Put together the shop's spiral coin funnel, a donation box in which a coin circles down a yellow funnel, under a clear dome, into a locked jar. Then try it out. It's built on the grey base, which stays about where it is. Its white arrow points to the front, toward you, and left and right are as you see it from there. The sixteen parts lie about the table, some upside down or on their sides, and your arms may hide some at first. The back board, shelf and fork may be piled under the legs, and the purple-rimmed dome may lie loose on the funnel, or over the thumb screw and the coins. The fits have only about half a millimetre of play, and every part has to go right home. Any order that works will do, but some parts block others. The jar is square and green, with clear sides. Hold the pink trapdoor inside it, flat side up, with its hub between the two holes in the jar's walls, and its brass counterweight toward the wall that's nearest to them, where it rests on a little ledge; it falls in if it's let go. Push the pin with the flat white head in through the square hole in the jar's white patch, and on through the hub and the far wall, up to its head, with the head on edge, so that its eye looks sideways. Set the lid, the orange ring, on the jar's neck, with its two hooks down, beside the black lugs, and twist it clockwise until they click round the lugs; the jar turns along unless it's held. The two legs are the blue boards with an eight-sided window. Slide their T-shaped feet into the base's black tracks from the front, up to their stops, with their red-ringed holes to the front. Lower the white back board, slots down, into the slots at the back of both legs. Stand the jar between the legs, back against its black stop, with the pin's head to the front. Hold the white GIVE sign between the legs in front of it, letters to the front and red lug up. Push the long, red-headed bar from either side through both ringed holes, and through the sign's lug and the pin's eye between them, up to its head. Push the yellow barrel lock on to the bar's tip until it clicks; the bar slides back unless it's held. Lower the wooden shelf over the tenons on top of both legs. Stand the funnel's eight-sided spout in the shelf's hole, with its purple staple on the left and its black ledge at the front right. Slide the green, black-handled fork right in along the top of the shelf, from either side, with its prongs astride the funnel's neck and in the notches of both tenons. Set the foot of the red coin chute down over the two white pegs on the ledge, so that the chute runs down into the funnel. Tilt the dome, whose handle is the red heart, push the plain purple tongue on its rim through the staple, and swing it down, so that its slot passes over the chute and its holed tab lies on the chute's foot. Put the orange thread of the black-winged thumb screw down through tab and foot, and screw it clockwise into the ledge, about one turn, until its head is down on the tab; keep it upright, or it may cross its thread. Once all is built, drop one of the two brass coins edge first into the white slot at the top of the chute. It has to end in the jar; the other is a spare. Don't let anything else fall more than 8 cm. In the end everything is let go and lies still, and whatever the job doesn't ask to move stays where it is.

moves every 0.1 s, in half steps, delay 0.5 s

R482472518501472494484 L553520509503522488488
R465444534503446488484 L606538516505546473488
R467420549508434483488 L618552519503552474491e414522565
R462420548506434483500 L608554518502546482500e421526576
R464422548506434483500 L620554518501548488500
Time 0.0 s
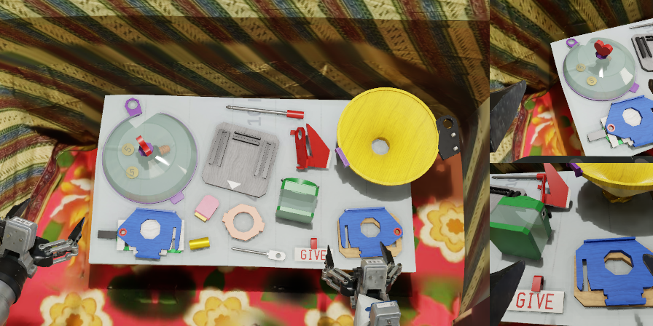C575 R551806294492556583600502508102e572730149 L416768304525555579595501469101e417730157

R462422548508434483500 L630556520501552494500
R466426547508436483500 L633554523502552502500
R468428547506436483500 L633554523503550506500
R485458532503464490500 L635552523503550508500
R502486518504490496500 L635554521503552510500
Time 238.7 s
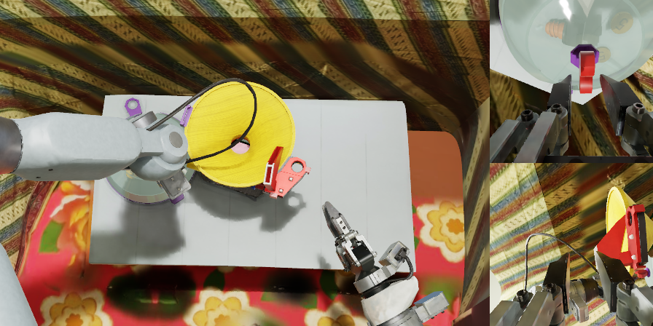C575 R531762304452497588494600500025e631706208 L450806342480593531417501444025e405670301

L494514501500498498500
L496508502
L494508503
L496510502
L496512502
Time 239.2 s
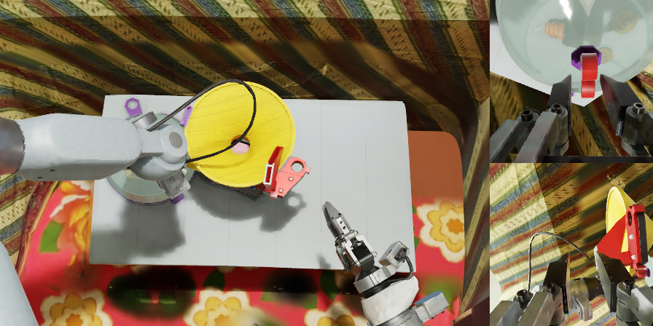C575 R531762304452497588494600500025e631706208 L449808343480593531417500444025e405672301

L496508500
hold
hold
hold
hold
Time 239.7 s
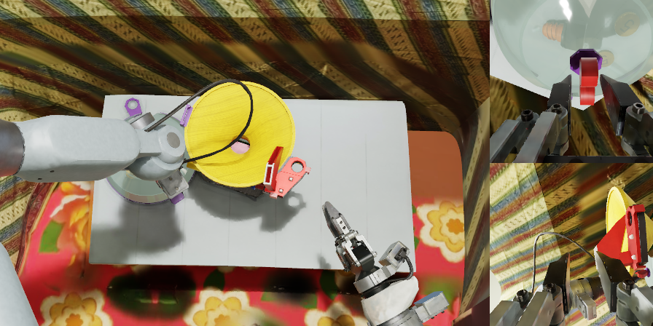C575 R531762304452497588494600500025e631706208 L449811344480593531418501443025e404674301

L498500500500500500474
L498498500500500500474
L498498500500500500484
L498498500500500500489
L498498500500500500489
L498498500500500500488
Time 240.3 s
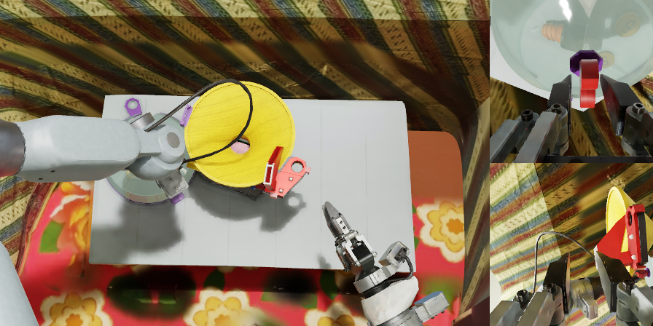C575 R531762304452497588494600500025e631706208 L449812344481593531417501444021e404674301

hold
hold
hold
hold
L486482505
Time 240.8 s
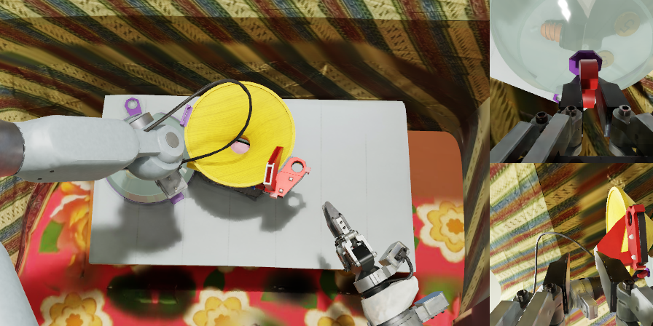C575 R531762304452497588494600500025e631706208 L448811344480593531417501444012e404674300

L471466509
L459448510500518502490
L458440504500538502490
L460434498500550500490
L465432493500556500490
L475424490500562500490
L485416489500568500490
L493414493500570500490
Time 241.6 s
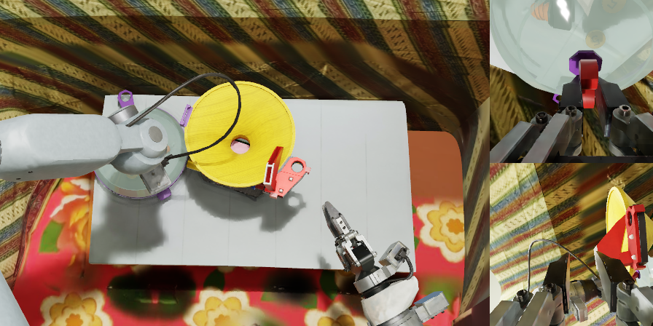C575 R531762304452497588494600500025e631706208 L443804346483593532412501452012e398667295

L495416494500568500490
L498418496500564500490
L496418498502564502490
L498432504502550500490
L501448508500536496490
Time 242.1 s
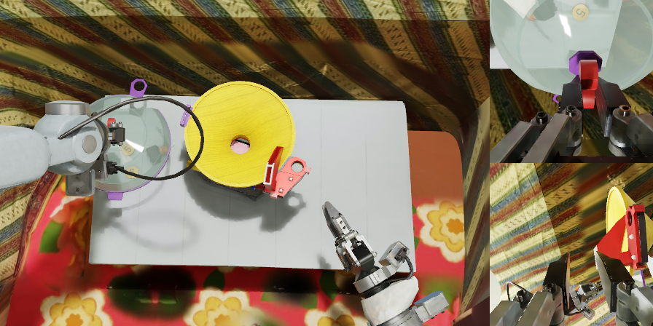C575 R531762304452497588494600500025e631706208 L437785343504593536400501509012e383650278

L505458508500534496490e522462494
L503456508500534498490e528456501
L525450514493538491490
L548446519488542483490
L571448529490544477490
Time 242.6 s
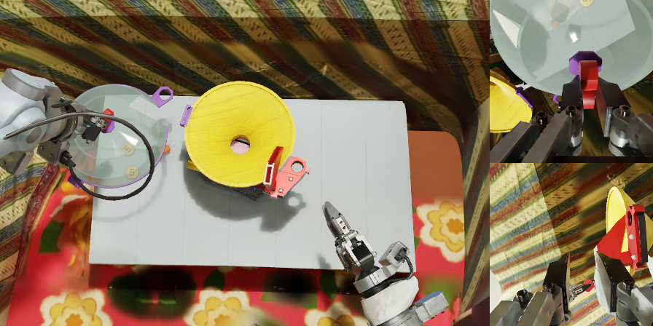C575 R531762304452497588494600500025e631706208 L438767340523593527420502560012e377640263

L587456526487544473490
L600460514493550473490
L607458508503558470490
L616462495511564469490
L620470492517564470490
